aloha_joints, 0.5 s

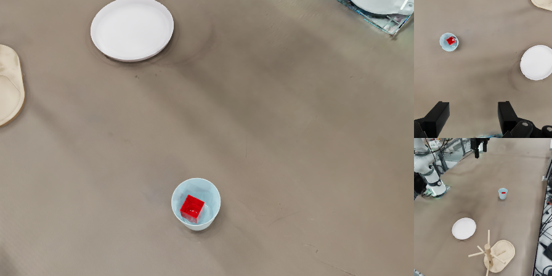R joints 2 6 -2 -84 0 84 10, 555 2 441, -11 0 -99, -15 -99 2, 64. Camera 760 255 636, -30 -34 -89, -74 67 -1
[0.043, 0.103, -0.040, -1.472, 0.000, 1.471, 0.167, 1.00]

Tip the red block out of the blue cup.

[0.005, 0.099, -0.037, -1.828, 0.206, 1.977, -0.462, 1.00]
